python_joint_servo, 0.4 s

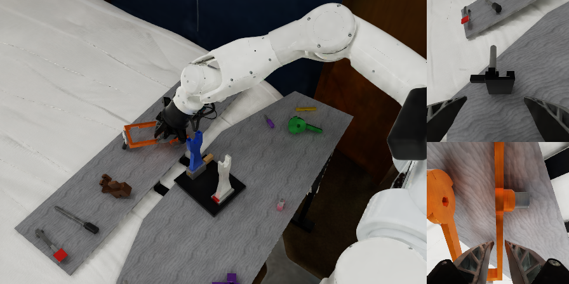R joints 11 -78 -44 -60 -85 -23 -15, 626 -11 228, 44 33 -83, -82 54 -22, 21. L joints 27 18 16 -133 -60 12 23, 337 370 202, 73 1 -69, -31 -89 -34, 73. Camera 108 450 1038, 36 -52 -78, -82 -57 0
right.servo_j([0.185, -1.368, -0.768, -1.050, -1.487, -0.409, -0.254])
right.gripper.move(0.021)
left.servo_j([0.478, 0.321, 0.286, -2.322, -1.049, 0.213, 0.408])
left.gripper.move(0.073)

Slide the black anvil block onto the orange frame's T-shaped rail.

right.servo_j([0.136, -1.416, -0.774, -0.964, -1.499, -0.402, -0.290])
right.gripper.move(0.019)
left.servo_j([0.478, 0.322, 0.286, -2.321, -1.048, 0.212, 0.407])
